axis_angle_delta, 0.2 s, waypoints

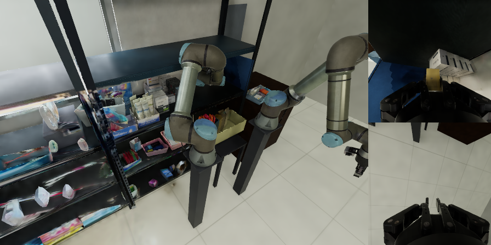R -523 -416 -46, -15 -26 -95, 21 -95 22, 24. L 624 -322 115, 30 -76 -58, 93 37 0, 35. Camera -482 711 785, 65 -42 -64, -54 -84 1

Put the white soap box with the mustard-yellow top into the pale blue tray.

right position: 0.0 0.0 0.0; rotation: -0.91 0.30 -0.28 0.1; gripper: 2.4
left position: -0.3 0.0 0.1; gripper: 0.0
